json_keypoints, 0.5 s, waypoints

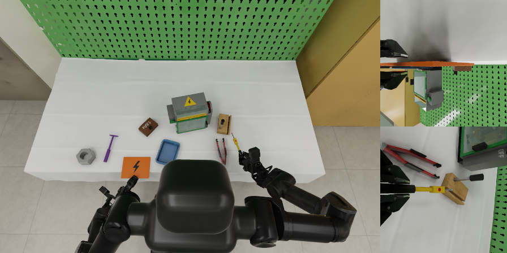R 368 -288 93, 72 26 -64, 34 -94 0, 16. L 228 328 4, 86 -50 0, 0 -1 100, 22. Camera -21 12 1269, 43 0 -90, 3 -100 1
{"right": {"points": [281.6, -319.5, 170.6, 362.0, -271.6, 93.4, 374.0, -305.2, 93.3]}, "left": {"points": [124.3, 388.3, 4.2, 228.0, 327.8, 24.8, 227.9, 328.0, -17.5]}}

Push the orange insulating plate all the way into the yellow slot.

{"right": {"points": [281.6, -319.0, 170.6, 364.5, -278.6, 93.2, 371.4, -297.8, 93.2]}, "left": {"points": [123.9, 388.8, 17.0, 227.6, 328.4, 27.1, 227.6, 328.4, 7.1]}}
